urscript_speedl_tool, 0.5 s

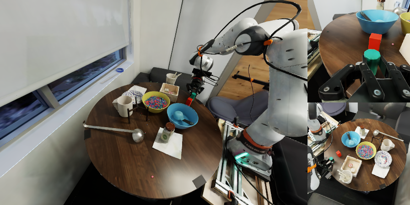R 345 418 615, -33 33 -89, -94 1 35, 30. Camera 468, 8 65 76, 99 -12 0

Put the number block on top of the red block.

speedl(in_tool([-0.001, 0.000, -0.001, 0.00, 0.02, 0.00]), a=5)
rq_move(98)
